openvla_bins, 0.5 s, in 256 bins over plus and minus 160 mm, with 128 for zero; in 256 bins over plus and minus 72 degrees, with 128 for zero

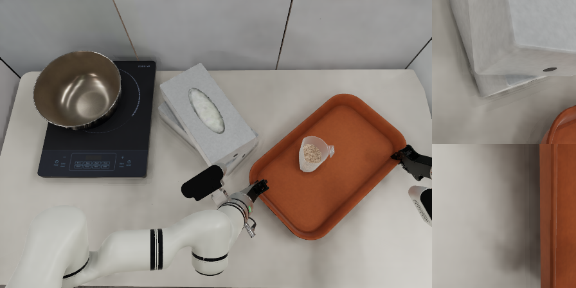R 450 36 831, -14 -15 98, -57 -79 -21, 8. L 93 103 814, 32 -16 93, 79 -50 -36, 11. Camera 858, -3 -37 -93

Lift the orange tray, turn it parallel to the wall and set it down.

127 128 126 128 128 128 0 127 128 126 128 128 128 0
